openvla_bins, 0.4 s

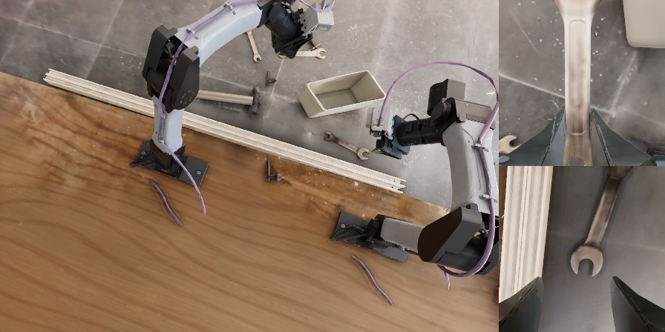R 331 -60 822, -60 4 80, 18 -97 19, 42. L 120 -315 864, 60 17 78, 6 96 -26, 15. Camera 920, 0 -21 -98

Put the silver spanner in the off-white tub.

133 137 154 125 125 143 122 160 154 107 128 129 131 0
